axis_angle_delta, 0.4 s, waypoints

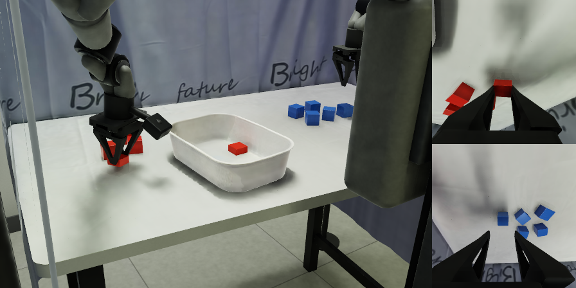R 394 -332 102, 0 0 -100, 15 99 0, 47. L 403 310 29, 9 7 -99, -55 84 1, 29. Camera -378 548 390, 79 -47 -39, -51 -86 0

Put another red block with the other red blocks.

right gripper: 4.8
left position: 0.4 0.0 -1.0; rotation: -0.28 -0.85 0.44 0.6; gripper: 1.8
